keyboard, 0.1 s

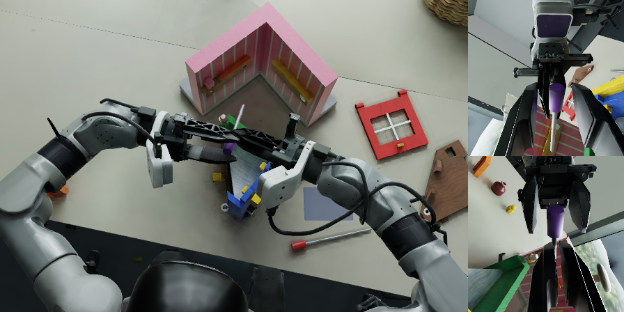R 8 707 216, -89 18 43, 9 -84 54, 4. L -5 690 189, 97 -3 -23, -10 84 -53, 31. Camera 936, 0 97 25, 100 0 0

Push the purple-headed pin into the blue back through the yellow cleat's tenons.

R> x4 L> x31
